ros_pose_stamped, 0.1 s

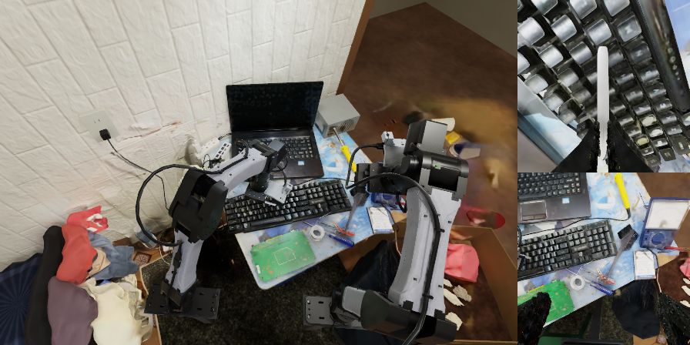R 267 -267 310, 46 3 -89, 2 -100 -3, 94. L 327 30 60, -3 3 -100, -96 28 3, 9. Camera -103 9 898, 54 3 -84, 6 -100 1
right_pose: {position: {x: 0.2671, y: -0.2672, z: 0.3102}, orientation: {x: -0.971, y: -0.005, z: -0.237, w: 0.014}}
right_gripper: {position: 0.0940}
left_pose: {position: {x: 0.3273, y: 0.0295, z: 0.0601}, orientation: {x: 0.601, y: -0.799, z: -0.019, w: 0.003}}
left_gripper: {position: 0.0091}

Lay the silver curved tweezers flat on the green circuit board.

right_pose: {position: {x: 0.2670, y: -0.2671, z: 0.3103}, orientation: {x: -0.971, y: -0.005, z: -0.237, w: 0.014}}
left_pose: {position: {x: 0.2984, y: 0.0158, z: 0.0656}, orientation: {x: 0.532, y: -0.846, z: -0.007, w: -0.001}}
left_gripper: {position: 0.0042}
